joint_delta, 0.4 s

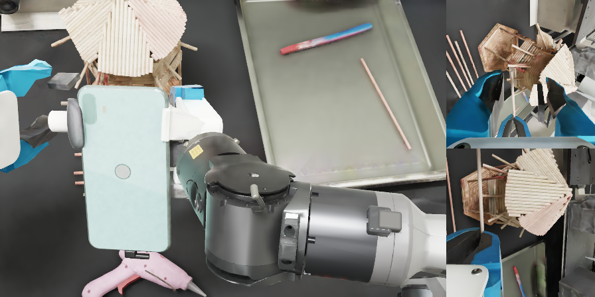R joints 74 82 -65 -46 63 137, 292 -27 176, 73 6 -68, 68 -9 72, 3. L joints -8 53 -51 -14 47 51, 301 110 205, 64 -40 -65, 68 -9 72, 28. Camera 5 32 697, 39 -18 -90, -19 -98 11

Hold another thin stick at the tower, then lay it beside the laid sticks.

R496501490490502495497 L473544511520442475499
